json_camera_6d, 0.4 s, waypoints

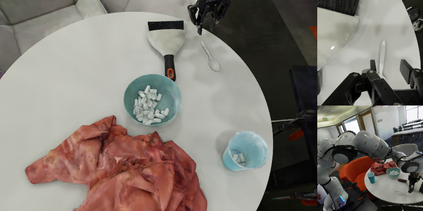R 164 -265 731, 5 62 78, 95 -27 15, 43. Camera 606, 0 -45 -89
{"arm": {"position": [0.164, -0.265, 0.731], "rotation": [-0.301, -0.734, 0.608, 0.952, -0.266, 0.150], "gripper": 0.043}}

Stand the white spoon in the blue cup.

{"arm": {"position": [0.168, -0.225, 0.779], "rotation": [-0.298, -0.734, 0.610, 0.953, -0.267, 0.143], "gripper": 0.044}}
